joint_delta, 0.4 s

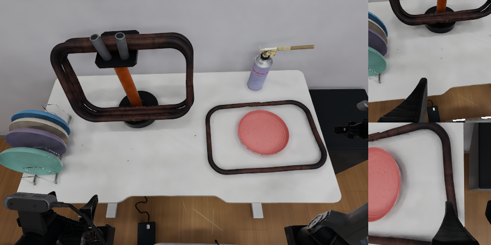R joints -50 122 -69 48 48 -82, 338 -522 115, 43 29 -86, 4 -95 -30, 41. L joints -1 -1 -29 -3 74 3, 84 295 308, 75 -7 -66, -8 -100 1, 100. Camera 1 4 844, 47 4 -88, 0 -100 -5

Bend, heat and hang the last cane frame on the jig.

R465546460515565458501
